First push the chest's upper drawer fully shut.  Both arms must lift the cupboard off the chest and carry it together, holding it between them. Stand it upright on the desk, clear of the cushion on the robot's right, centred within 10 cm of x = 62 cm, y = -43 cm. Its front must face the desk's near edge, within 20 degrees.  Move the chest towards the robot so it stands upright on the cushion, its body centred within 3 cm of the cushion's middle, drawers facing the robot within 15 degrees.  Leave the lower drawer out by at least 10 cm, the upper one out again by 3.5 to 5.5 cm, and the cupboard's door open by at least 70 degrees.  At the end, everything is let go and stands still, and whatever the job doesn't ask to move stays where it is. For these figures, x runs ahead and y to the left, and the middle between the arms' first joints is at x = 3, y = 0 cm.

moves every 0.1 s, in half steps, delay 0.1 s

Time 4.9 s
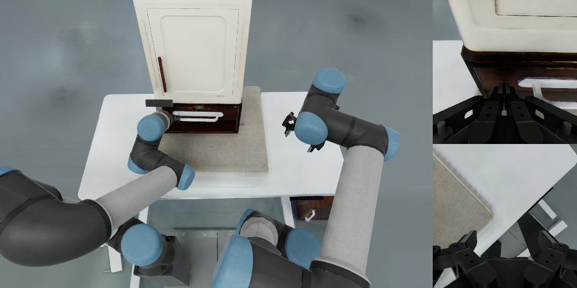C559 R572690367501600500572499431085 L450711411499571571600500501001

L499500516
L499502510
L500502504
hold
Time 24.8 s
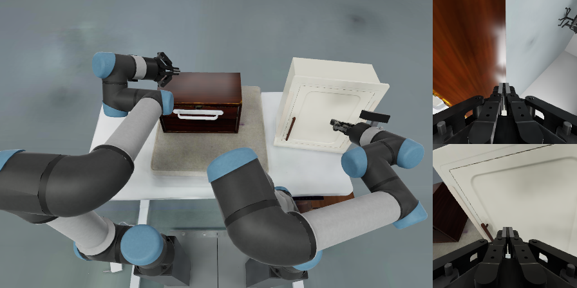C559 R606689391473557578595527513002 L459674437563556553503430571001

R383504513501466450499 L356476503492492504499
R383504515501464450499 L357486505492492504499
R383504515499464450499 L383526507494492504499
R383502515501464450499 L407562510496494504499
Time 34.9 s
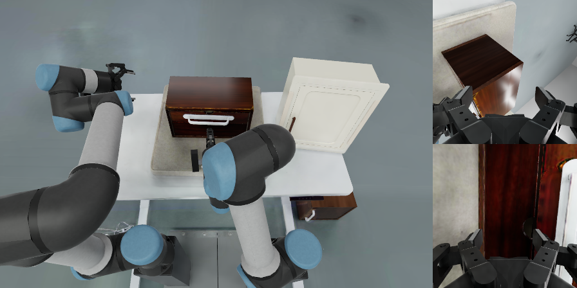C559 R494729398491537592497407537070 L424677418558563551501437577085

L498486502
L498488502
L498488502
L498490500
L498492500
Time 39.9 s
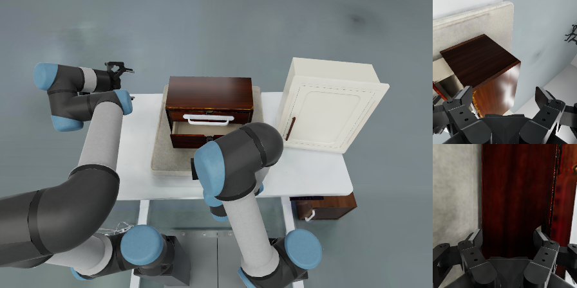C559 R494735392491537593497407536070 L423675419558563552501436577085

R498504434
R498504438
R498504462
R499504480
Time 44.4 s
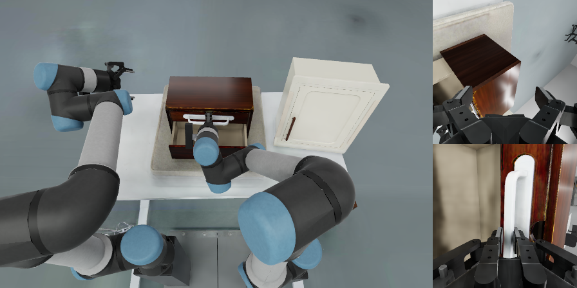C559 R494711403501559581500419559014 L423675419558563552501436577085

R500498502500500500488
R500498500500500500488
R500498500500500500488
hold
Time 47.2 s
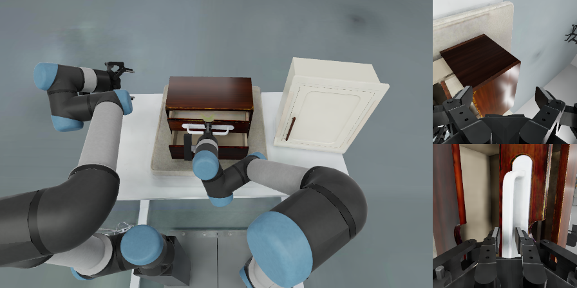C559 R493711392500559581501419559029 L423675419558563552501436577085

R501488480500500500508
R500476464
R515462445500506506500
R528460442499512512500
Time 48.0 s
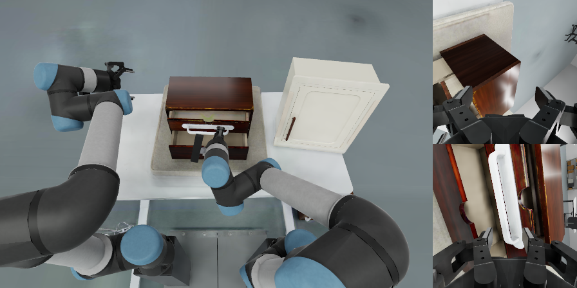C559 R505704383503559580524421557042 L423675419558563552501436577085

R599514518499542546500
R599514518497542546500
R599514518499540544500
R599516518499540544500
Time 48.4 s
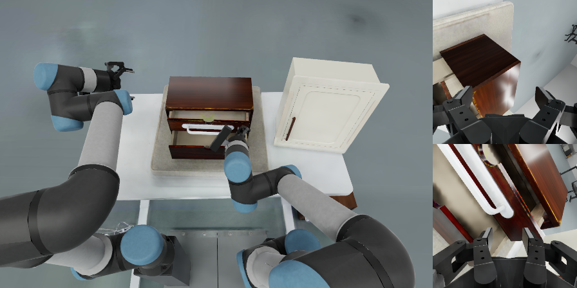C559 R522706386506561579559434546042 L423675419558563552501436577085

R599516518499540544500
R599516518497542546500
R599516518497540546500
R599516518497540546500
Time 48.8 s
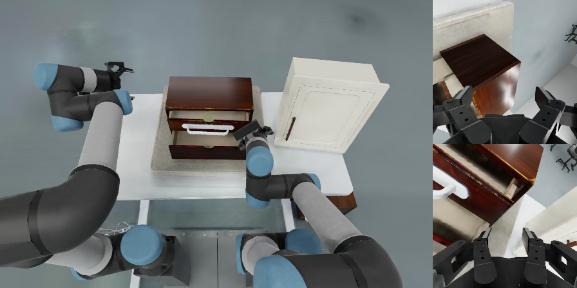C559 R540708390508563577585455528042 L423675419558563552501436577085

R599516518499540544500
R599518518499542544500
R601522520499540544500
R605524522497540544500
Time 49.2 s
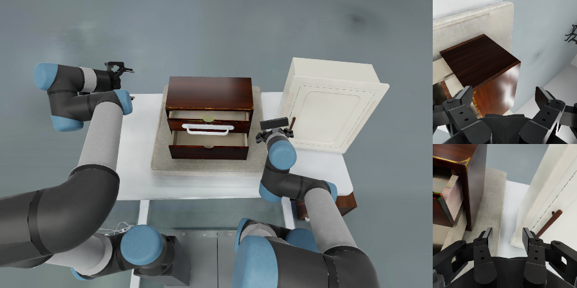C559 R561710394510566575599484501042 L423675419558563552501436577085

R597532524498528532500
R587538523497518520500
R567540522500506508500
R557536522
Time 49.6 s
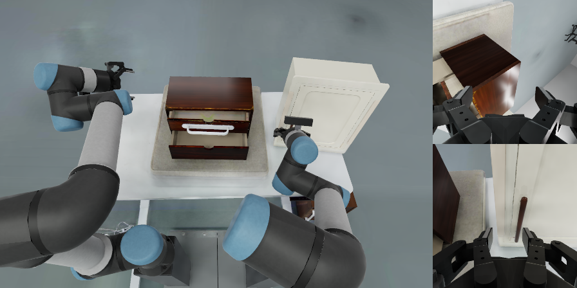C559 R575715398509568573599499488042 L423675419558563552501436577085

R531522514
R514512505
hold
hold
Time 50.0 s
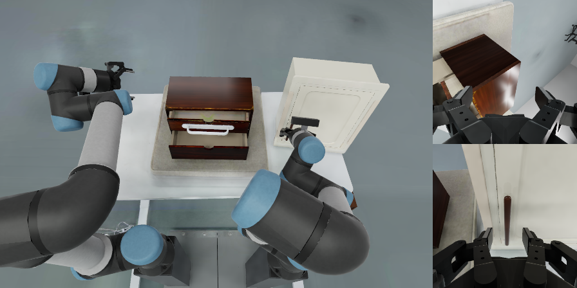C559 R581718400509568573599500487042 L423675419558563552501436577085

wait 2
R501516512
R504530526498498500500
R504540536
R506538536500496500500
R504532532500498500488
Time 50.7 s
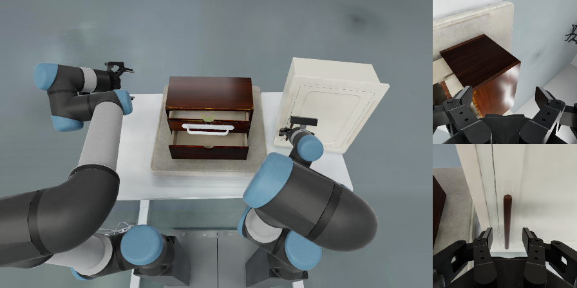C559 R581723405509568572599500488042 L423675419558563552501436577085

R504526528500498500488
R501512518500500500460
R502504508500500500469
R500498502500500500472
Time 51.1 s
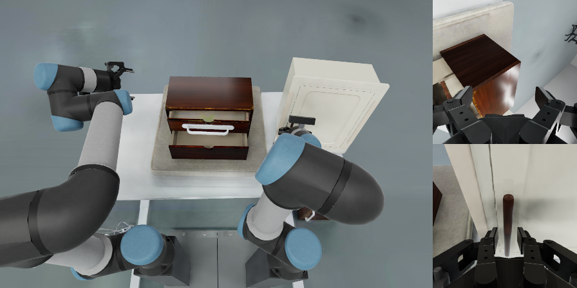C559 R582728409508569572599500489021 L423675419558563552501436577085

R500498502500500500486
R500498502500500500489
R500498502500500500489
R500498502502500500489
hold
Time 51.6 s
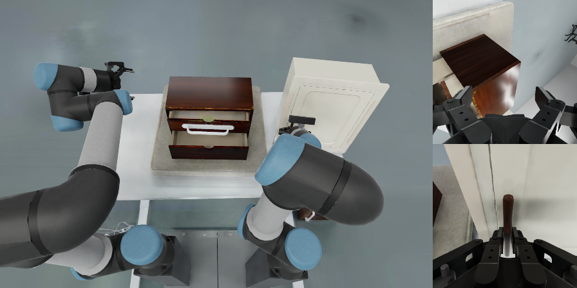C559 R582728409508569572599500489011 L423675419558563552501436577085

hold
hold
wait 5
R500498492500494500490
R499496482500490500490
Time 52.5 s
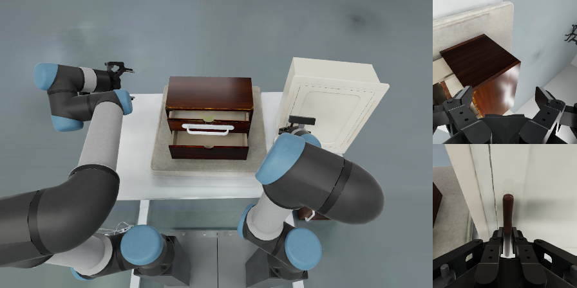C559 R582727409507568573599500489011 L423675419558563552501436577085

R498494464500484502490
R499494454500480502490
R504492438500472504490
R506490428500468504490
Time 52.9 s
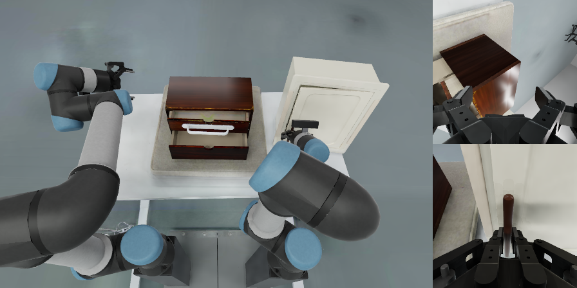C559 R581726403499568573600502500011 L423675419558563552501436577085

R513488421502466504490
R517490423502466504490
R521492427502468504490
R522492431500468504490
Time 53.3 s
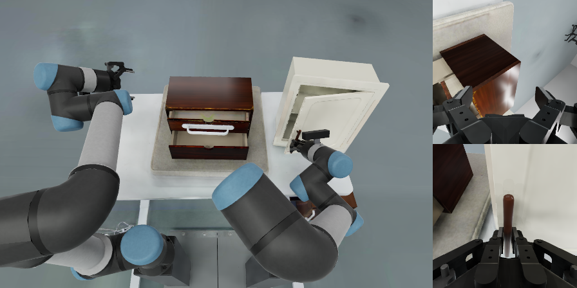C559 R584724389481568571598505521011 L423675419558563552501436577085

R528490430500468504490
R532488428502464504490
R541488424502462504490
R547490425502460504490
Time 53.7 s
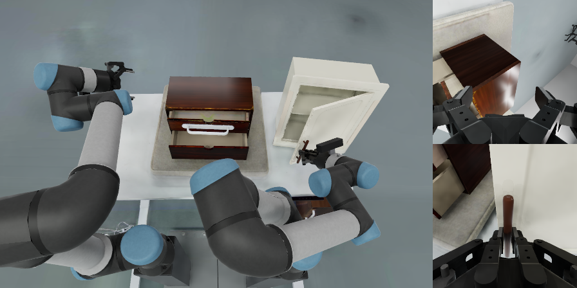C559 R589723376464567565591508542011 L423675419558563552501436577085

R557490425500460506490
R561492428500460506490
R564492434500460506490
R566494436502458506490
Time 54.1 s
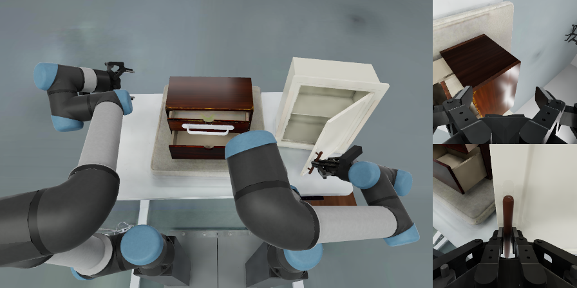C559 R599721363447565554577510563011 L423675419558563552501436577085

R572492442502458506490
R576494445502458506490
R577494451500460506490
R579496455500460508490
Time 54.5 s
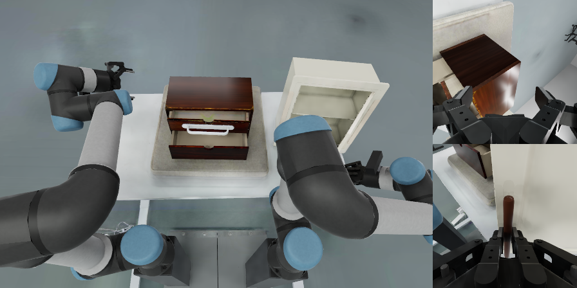C559 R612720353432563539557512581011 L423675419558563552501436577085

R582496463500460508490
R584496467502458508490
R582498475502460506490
R577498481502462506490
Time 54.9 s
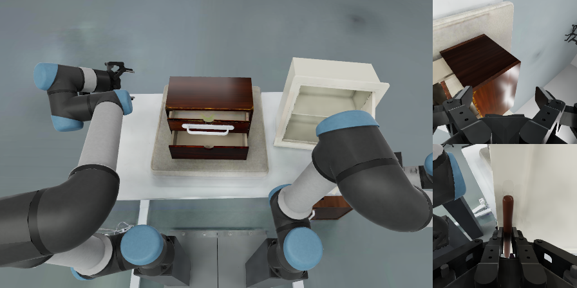C559 R628719346422560520534514593011 L423675419558563552501436577085

R565500490500468506490
R557500493500474506490
R540500496500480504490
R530500498500484502490
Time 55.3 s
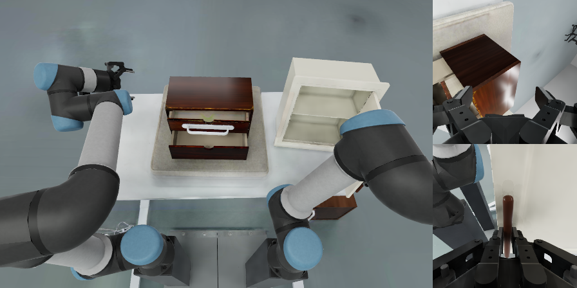C559 R640719344418558505516514598011 L423675419558563552501436577085

R512500499500492502490
hold
hold
hold
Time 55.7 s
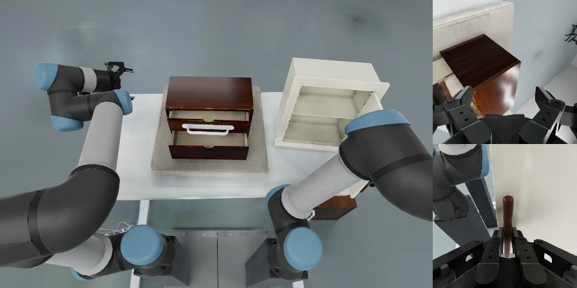C559 R643719344418557501511514598011 L423675419558563552501436577085

hold
hold
R498500498500498502534
R500500498500498500534
R500500500500500500534
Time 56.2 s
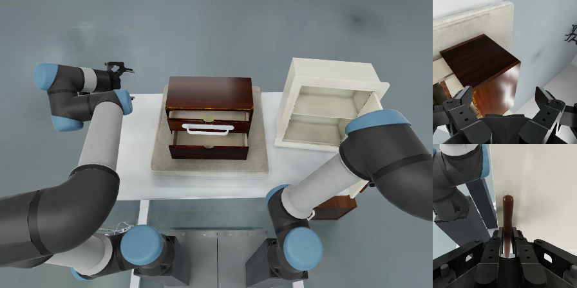C559 R643719344418557501511514598017 L423675419558563552501436577085

R502498500500500500523
R516488501500500500511
R532478500
R548462499500500500509
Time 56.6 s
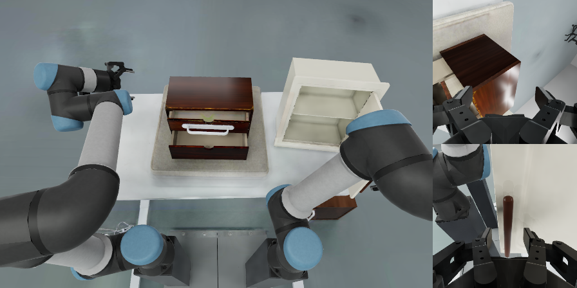C559 R644718344417556501510514598045 L423675419558563552501436577085

R554452499500500500509
R552446499500500500526
R546446499500500498518
R538448498500500500530
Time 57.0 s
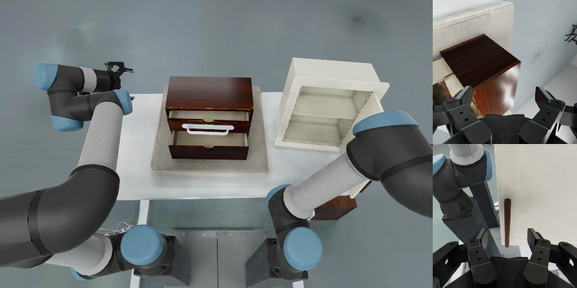C559 R653709344417556501510514598061 L423675419558563552501436577085

R536452498500500500518
R522472499500500500513
R510490499
hold
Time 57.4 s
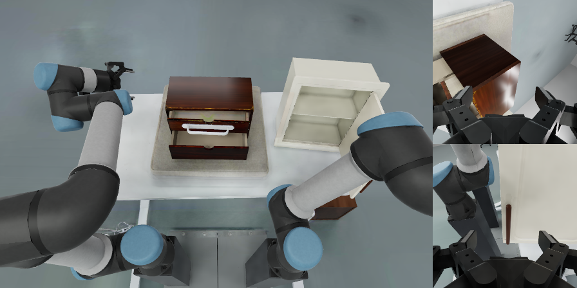C559 R658702344417556500510514598085 L423675419558563552501436577085

hold
hold
hold
hold
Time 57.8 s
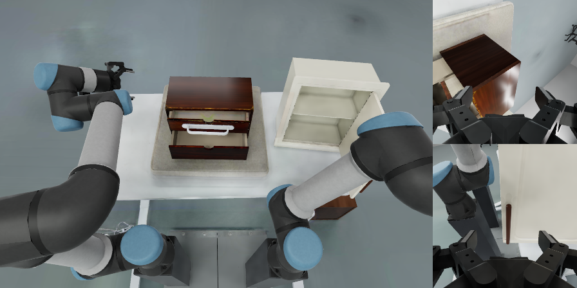C559 R658702344417556500510514598085 L423675419558563552501436577085

hold
hold
hold
hold
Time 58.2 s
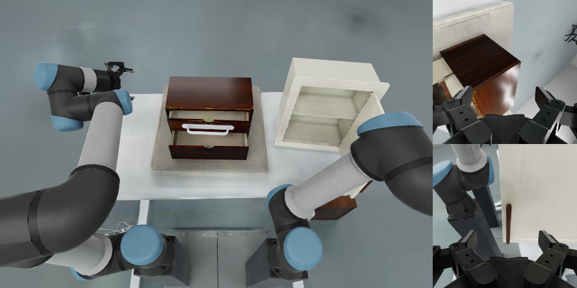C559 R658702344417556501510514598085 L423675419558563552501436577085

hold
hold
hold
hold
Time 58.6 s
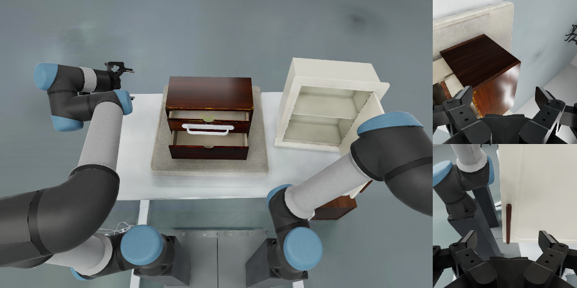C559 R658702344418557501510514598085 L423675419558563552501436577085

done
